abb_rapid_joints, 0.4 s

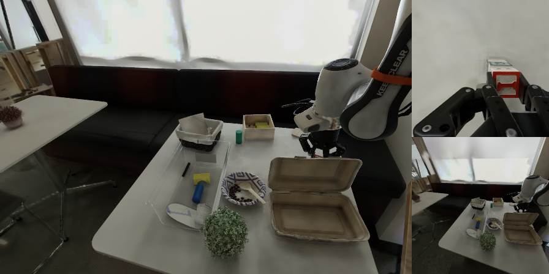R joints -11 14 -16 -155 -29 171 -90, 364 -190 83, 0 -16 -99, -100 -2 0, 30. Camera 274 464 589, 56 -61 -56, -77 -63 -8
MoveAbsJ [-11.3,13.9,-16.5,-154.7,-28.8,171.2,-90.3], vmax, fine, tool0;
g_MoveTo 30.1;

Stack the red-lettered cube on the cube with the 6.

MoveAbsJ [-11.2,14.2,-16.5,-154.7,-29.2,171.5,-90.1], vmax, fine, tool0;
g_MoveTo 48.6;
